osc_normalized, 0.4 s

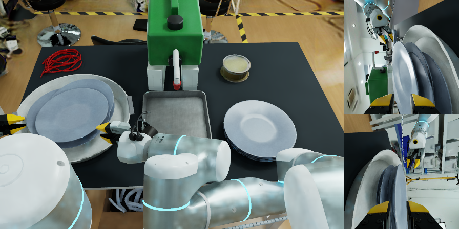R 577 233 123, 35 88 -31, 22 24 95, 24. L 621 492 115, 39 -89 -23, -8 21 -97, 24. Camera 57 38 845, 63 -2 -78, -2 -100 1

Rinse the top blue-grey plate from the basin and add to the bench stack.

[0.000, 0.033, 0.001, 0.000, 0.000, 0.000, 0.66, 0.003, 0.032, -0.001, 0.000, 0.000, 0.000, 0.65]
